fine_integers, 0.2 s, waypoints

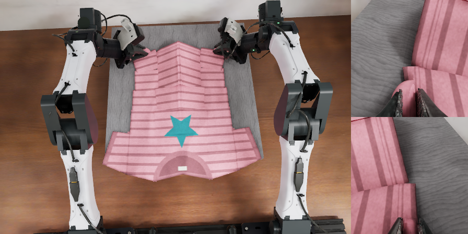R 560 -125 117, 24 78 -58, 95 -31 -2, 12. L 563 115 116, 23 -80 -56, -96 -29 2, 12. Camera 24 24 911, 36 0 -93, -4 -100 -1
56010,-12495,11651,-19321,-13942,-9844,1173,56263,11476,11564,19059,-13892,9921,1175

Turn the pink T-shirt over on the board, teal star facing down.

56074,-12785,11164,-19479,-13916,-9724,0,56252,11634,11013,19494,-13938,9655,0
